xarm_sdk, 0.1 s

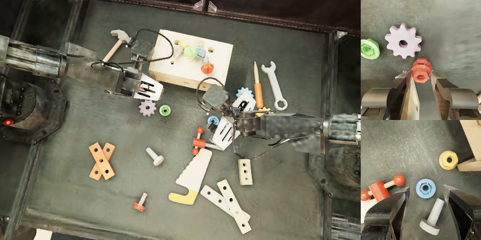R 58 -78 47, 20 42 -88, 90 -43 0, 49. L 114 144 37, 30 -7 -95, 17 98 -2, 30. Camera -104 -7 695, 21 4 -98, 17 -99 0
right.set_servo_cartesian([58.3, -78.2, 46.7, -179.9, -27.8, 64.2])
right.set_gripper_position(755)
left.set_servo_cartesian([113.6, 144.3, 37.1, -179.0, 18.2, 170.3])
left.set_gripper_position(466)

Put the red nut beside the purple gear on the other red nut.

right.set_gripper_position(741)
left.set_servo_cartesian([113.6, 145.5, 31.3, -180.0, 18.0, 169.6])
left.set_gripper_position(0)
